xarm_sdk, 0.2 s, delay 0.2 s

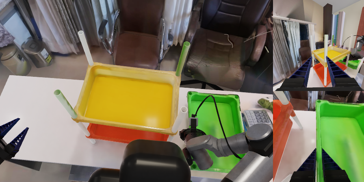R 387 -254 116, 68 -6 -73, -1 -100 8, 18. L 213 427 539, 80 -58 17, -59 -81 0, 51. Camera 7 2 1204, 48 5 -87, 8 -100 -1
right.set_servo_cartesian([386.8, -253.7, 115.8, 174.1, -42.6, 3.6])
right.set_gripper_position(147)
left.set_servo_cartesian([212.9, 426.6, 538.6, -0.6, -80.1, 144.5])
left.set_gripper_position(422)

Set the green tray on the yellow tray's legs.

right.set_servo_cartesian([396.0, -249.8, 198.6, 174.6, -43.0, 3.5])
right.set_gripper_position(0)
left.set_servo_cartesian([212.8, 426.8, 538.7, -1.1, -80.0, 145.0])
left.set_gripper_position(427)
